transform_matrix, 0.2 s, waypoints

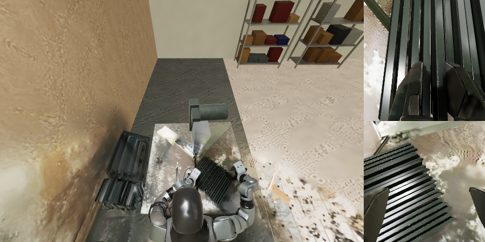R 306 -276 177, 73 30 -61, 38 -93 -1, 82. L 322 -69 21, 55 -48 -69, -66 -75 0, 23. Camera -53 14 1055, 66 1 -75, -1 -100 -3
right matrix: 0.570 0.379 0.729 0.306 0.228 -0.925 0.303 -0.276 0.789 -0.006 -0.614 0.177; gripper: 0.082
left matrix: 0.515 -0.662 0.545 0.322 -0.453 -0.750 -0.482 -0.069 0.728 0.001 -0.686 0.021; gripper: 0.023

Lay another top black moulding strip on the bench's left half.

left matrix: 0.515 -0.662 0.544 0.322 -0.453 -0.749 -0.483 -0.070 0.727 0.003 -0.686 0.021; gripper: 0.022
